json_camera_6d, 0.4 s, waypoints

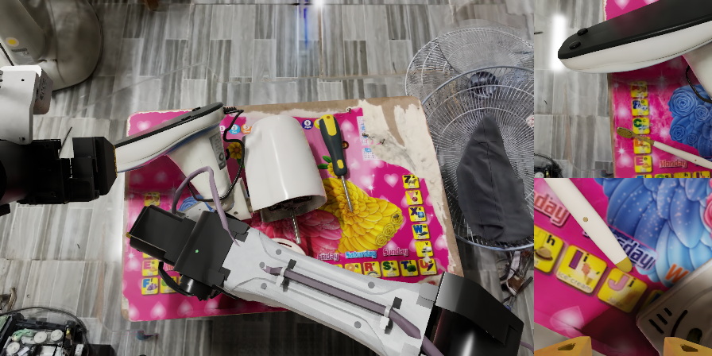R -75 146 648, -8 29 96, 83 -51 22, 30. L -242 -18 463, 0 -14 99, 100 -3 0, 94. Camera 739, 0 -33 -94
{"right": {"position": [-0.075, 0.146, 0.648], "rotation": [-0.545, -0.814, 0.199, 0.835, -0.506, 0.218], "gripper": 0.030}, "left": {"position": [-0.242, -0.018, 0.463], "rotation": [-0.027, -0.990, -0.139, 1.000, -0.027, -0.002], "gripper": 0.094}}

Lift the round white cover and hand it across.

{"right": {"position": [-0.004, 0.146, 0.629], "rotation": [0.101, -0.951, 0.293, 0.995, 0.104, -0.003], "gripper": 0.044}, "left": {"position": [-0.242, -0.019, 0.463], "rotation": [-0.027, -0.990, -0.140, 1.000, -0.027, -0.002], "gripper": 0.094}}
